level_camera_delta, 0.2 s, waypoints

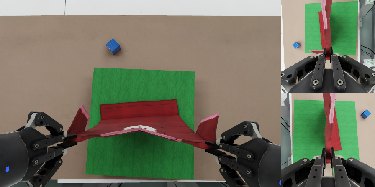R 142 380 -63, -41 90 13, 8 -10 99, 11. L -151 382 -49, 36 93 10, -2 11 -99, 11. Camera 863, -1 99 12, 100 1 0

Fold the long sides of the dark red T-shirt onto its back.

R499433444503500501489 L503432446502500499489
